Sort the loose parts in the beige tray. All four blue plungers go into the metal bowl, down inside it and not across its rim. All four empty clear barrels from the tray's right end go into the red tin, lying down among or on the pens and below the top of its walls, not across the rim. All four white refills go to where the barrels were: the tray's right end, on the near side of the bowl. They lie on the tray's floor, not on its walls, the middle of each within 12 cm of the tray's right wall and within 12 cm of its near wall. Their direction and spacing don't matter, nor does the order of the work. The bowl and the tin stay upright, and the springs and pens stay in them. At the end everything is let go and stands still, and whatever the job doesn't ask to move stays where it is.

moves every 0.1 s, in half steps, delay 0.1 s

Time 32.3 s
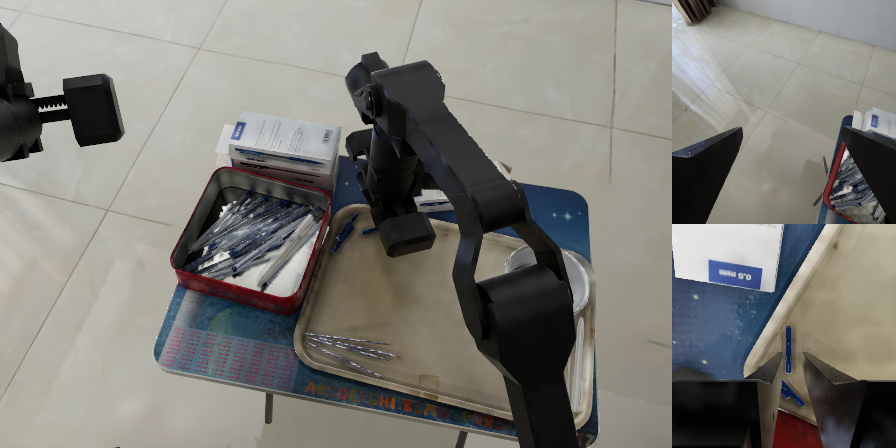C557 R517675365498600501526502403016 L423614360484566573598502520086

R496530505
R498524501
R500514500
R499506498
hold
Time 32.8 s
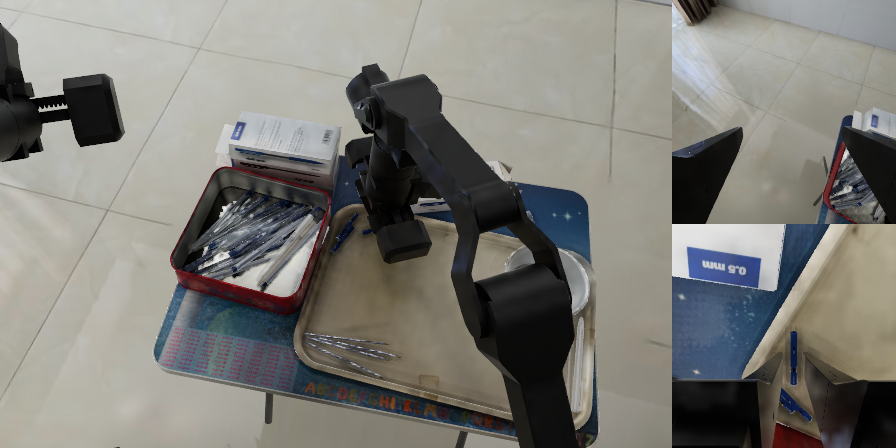C557 R516679366496600501525502403016 L423614360484566573598502520086

hold
hold
hold
hold
hold
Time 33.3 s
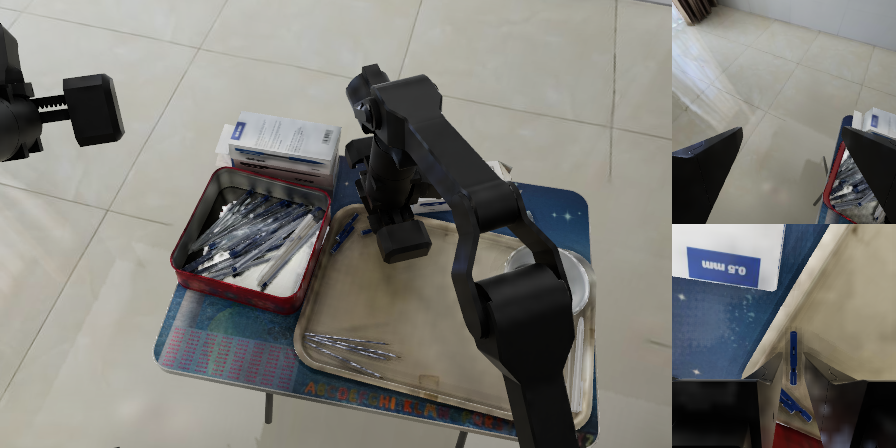C557 R516679365496600501525502403016 L423614360484566573598502520086

hold
R500500500500500500483
R501500502502500499483
hold
hold
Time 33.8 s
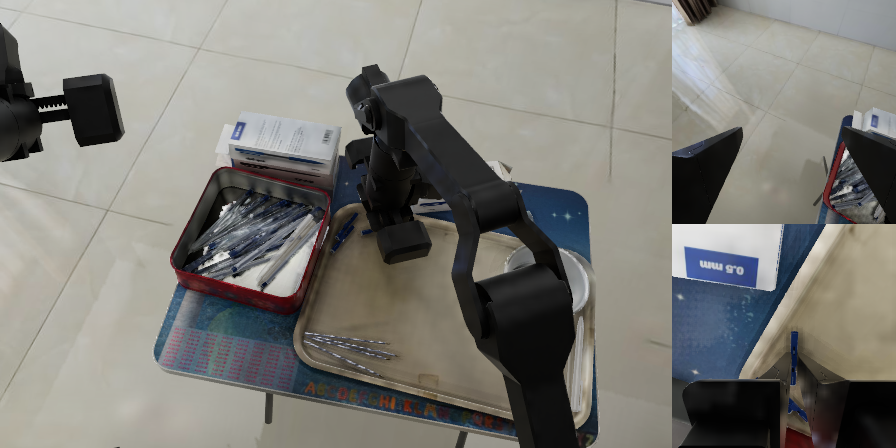C557 R516679365496600501525502403003 L423614360484566573598502520086

hold
hold
R499484498
R499470498
R500460500
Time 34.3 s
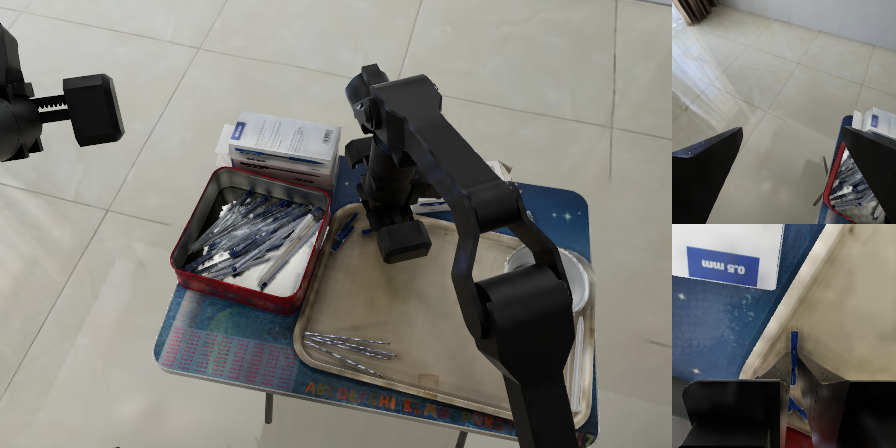C557 R516677365496600501525502403003 L423614360484566573598502520086

R501454502
R501470502
R500488500
hold
hold
